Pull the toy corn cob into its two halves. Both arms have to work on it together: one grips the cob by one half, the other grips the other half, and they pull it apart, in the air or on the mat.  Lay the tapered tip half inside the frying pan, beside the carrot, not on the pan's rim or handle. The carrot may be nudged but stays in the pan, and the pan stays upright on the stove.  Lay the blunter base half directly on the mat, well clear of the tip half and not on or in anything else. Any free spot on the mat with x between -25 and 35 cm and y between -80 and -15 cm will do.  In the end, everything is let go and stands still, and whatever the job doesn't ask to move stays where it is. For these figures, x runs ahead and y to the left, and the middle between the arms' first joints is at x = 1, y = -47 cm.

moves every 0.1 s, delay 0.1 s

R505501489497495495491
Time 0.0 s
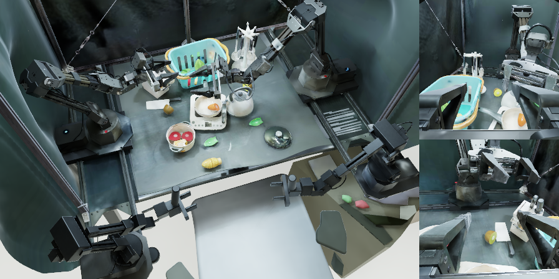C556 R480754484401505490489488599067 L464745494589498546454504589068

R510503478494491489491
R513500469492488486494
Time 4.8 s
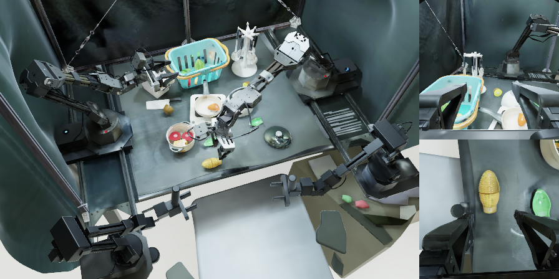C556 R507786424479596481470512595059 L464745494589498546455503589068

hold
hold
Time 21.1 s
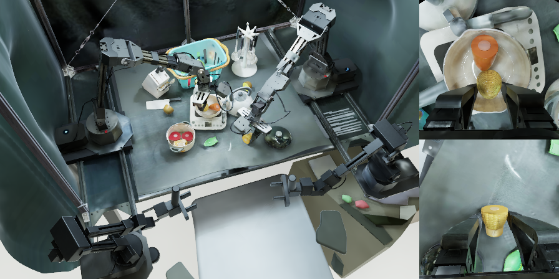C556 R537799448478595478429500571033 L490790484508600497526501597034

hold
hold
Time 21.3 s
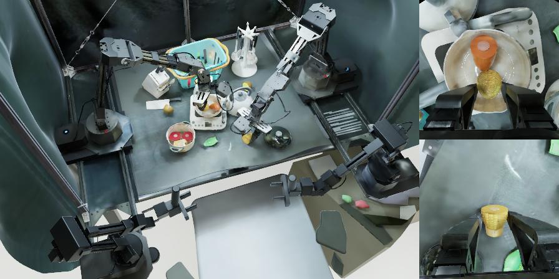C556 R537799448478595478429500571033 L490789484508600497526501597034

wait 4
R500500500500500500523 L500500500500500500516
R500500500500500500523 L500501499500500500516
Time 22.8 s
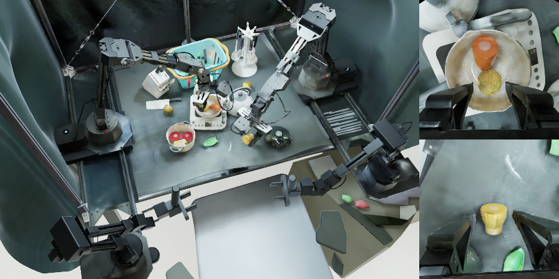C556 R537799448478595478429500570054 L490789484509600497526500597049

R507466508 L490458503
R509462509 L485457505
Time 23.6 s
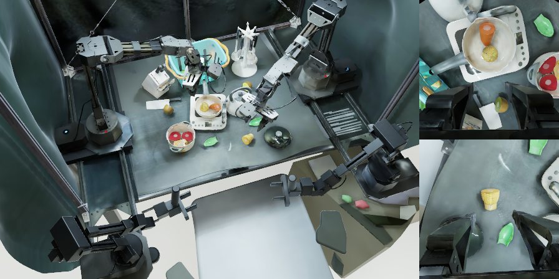C556 R541782452478595478429500570054 L482767486511599498526499597049

R502498502 L495505500
R502497501 L496505500
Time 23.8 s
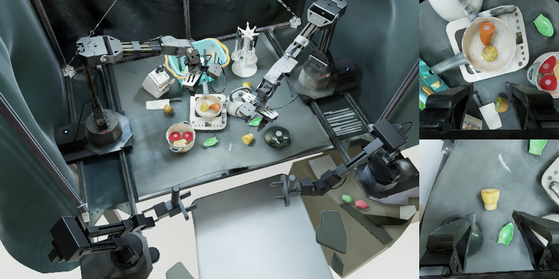C556 R541782452478595478429500570054 L482767486510599498526499597049

R502498501 L497504501
L498503501
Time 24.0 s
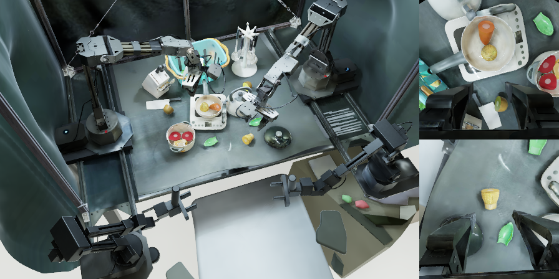C556 R541781452478595478429500570054 L481767486510599498526500597049

L499502500
hold
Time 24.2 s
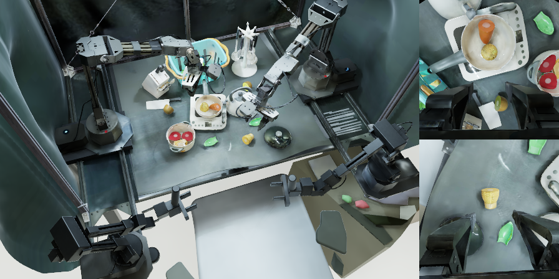C556 R541781453478595478429500570054 L481767486510600498526500597049

L499502500
hold
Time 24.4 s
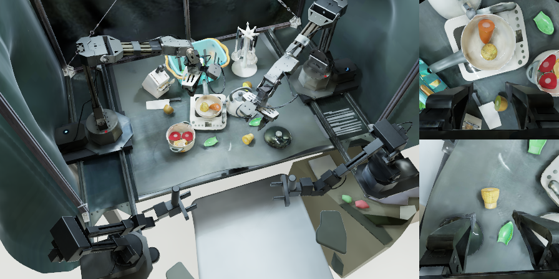C556 R541781453478595478429500570054 L481767486509600498526500597049

hold
hold
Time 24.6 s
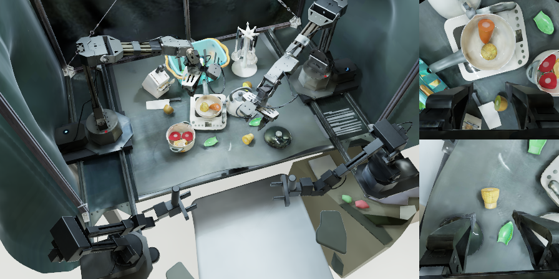C556 R541781453478595478429500570054 L481767486509600497526500597049

hold
hold
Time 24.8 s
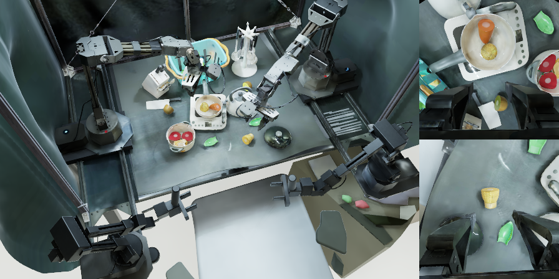C556 R541781453478595478429500570054 L481767486509600497526500597049

hold
hold
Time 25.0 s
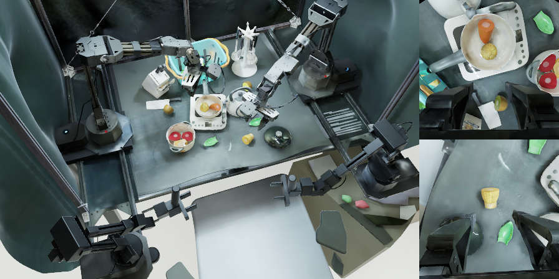C556 R541781453478595478429500570054 L481767486509600497526500597049

hold
hold
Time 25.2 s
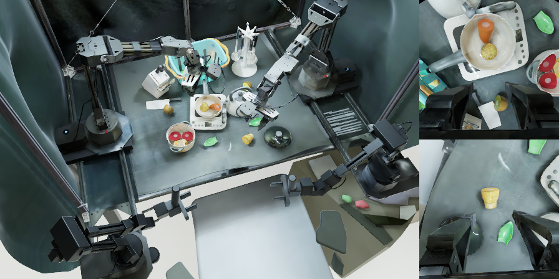C556 R541781453478595478429500570054 L481767486509600497526500597049

done
